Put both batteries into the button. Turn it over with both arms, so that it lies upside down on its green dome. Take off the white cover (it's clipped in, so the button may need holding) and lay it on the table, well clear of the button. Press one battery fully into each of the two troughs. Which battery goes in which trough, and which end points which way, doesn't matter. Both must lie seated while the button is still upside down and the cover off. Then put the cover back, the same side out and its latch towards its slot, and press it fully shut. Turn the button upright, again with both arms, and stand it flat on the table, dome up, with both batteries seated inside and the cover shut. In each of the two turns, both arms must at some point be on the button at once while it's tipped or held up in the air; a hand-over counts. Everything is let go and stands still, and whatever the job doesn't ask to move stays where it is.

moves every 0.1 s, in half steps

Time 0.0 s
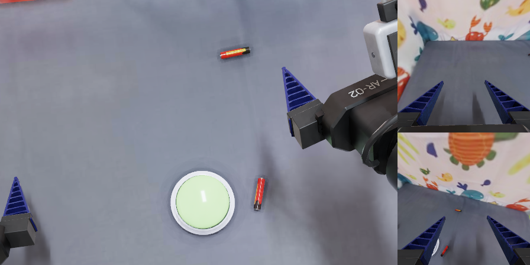C580 R534632297465557574590501543103e573629199 L430666264489559580599499514103e454630146

R487522484492504498500
R473544468484508498500
R461554459480508499500e499500496
R476538473488506499500e525498506
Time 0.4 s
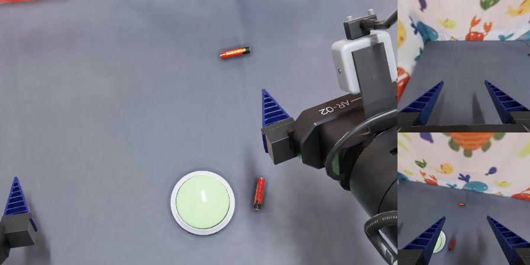C580 R529640292469565570593504537103e571629198 L430666264489559580599499514103e454630146

R478538474489504495500
R473548467483508496500
R462554462480508499500e494500509
R475534477488506499500e518496519
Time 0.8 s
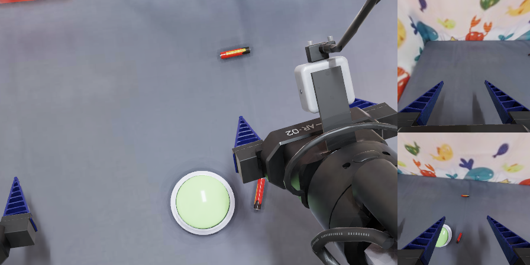C580 R524649285475573564595507530103e571629198 L430666264489559580599499514103e454630146

R477534476487506495500
R469544467483510496500
R462548462480508497500e484498521
R463546460474512498500e484492539
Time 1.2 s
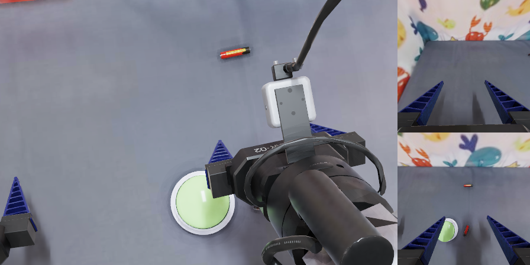C580 R519658278481582555597508522103e568629202 L430666264489559580599499514103e454630146

R464542462468516494500
R460534463467516494500
R463528466467516494500e453484548
R468528471469518499500e511470587
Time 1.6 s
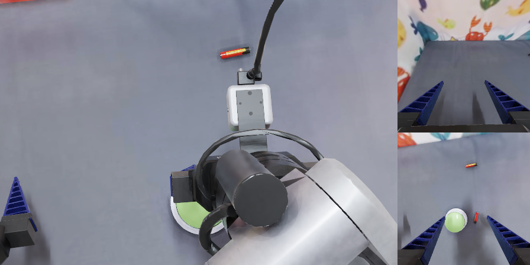C580 R510666270489593534599509506103e560625212 L430666264489559580599499514103e454630146

R484512488483510496500
R492508490482508489500
R489504493489504493500
R488508491486506497500
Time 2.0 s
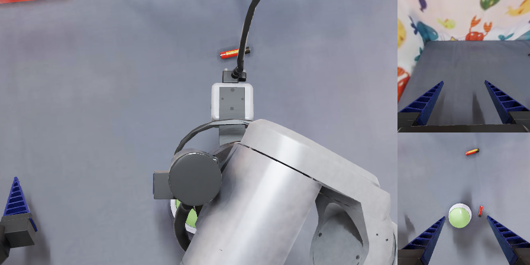C580 R508668267494597523600506499103e565618228 L430666264489559580599499514103e454630146

R484514482478512497500e482476532
R483510485481512495500e479472534
R493504496491506496500
R493504496492504498500
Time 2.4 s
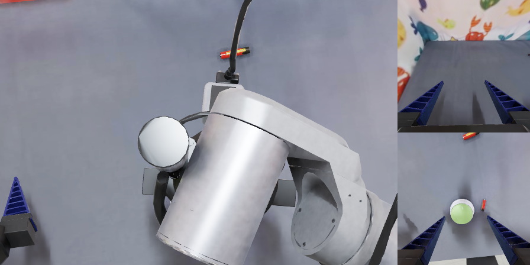C580 R505670264498599511600503492103e562614233 L430666264489559580599499514103e454630146

R488506491490506500500
R489506493490506500500e499476527
R491504494490506498500e504472532
R498504500493504496500
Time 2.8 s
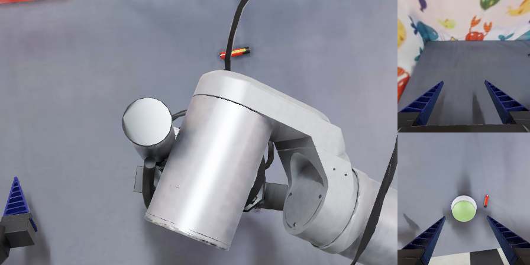C580 R503671262499600504599501488103e560610237 L430666264489559580599499514103e454630146

R492506492492504498500
R492504492492504498500
R494500499e503482519
Re510484517
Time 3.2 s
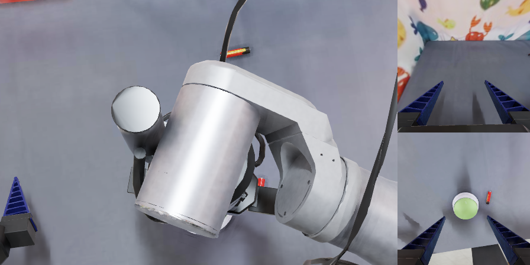C580 R502671261500600499599500486103e559608239 L430666264489559580599499514103e454630146

R503500505
hold
hold
hold
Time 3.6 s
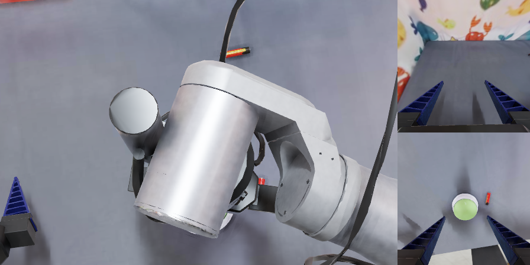C580 R502671261500600500599500486103e559608239 L430666264489559580599499514103e454630146

hold
hold
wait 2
R500520500
R499534498
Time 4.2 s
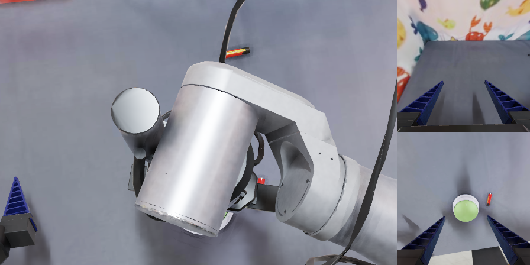C580 R502674261500600500599500486103e559608239 L430666264489559580599499514103e454630146

R502538492
R500522494e511488513
R501518496e514482518
R503516505
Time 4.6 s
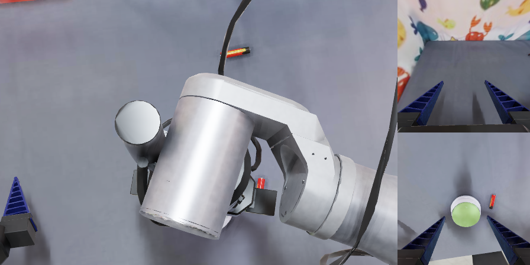C580 R502679261500600500599500486103e560607240 L430666264489559580599499514103e454630146

R500518498
R499516498
R499516496e506492508
R501514496e508490510
